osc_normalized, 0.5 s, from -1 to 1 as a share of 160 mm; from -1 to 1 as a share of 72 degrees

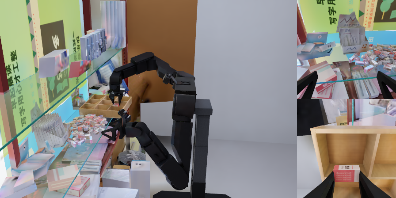R 553 -242 78, 0 0 -100, 100 -8 0, 38. L 496 280 142, 98 -15 -9, -15 -99 0, 99. Base. Camera 164 1639 806, 9 -94 -34, -100 -9 0

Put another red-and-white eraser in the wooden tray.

[0.033, -0.005, -0.070, -0.003, -0.027, 0.001, 0.31, 0.000, 0.000, 0.000, 0.000, 0.000, 0.000, -0.99, 0.000, 0.000, 0.000]
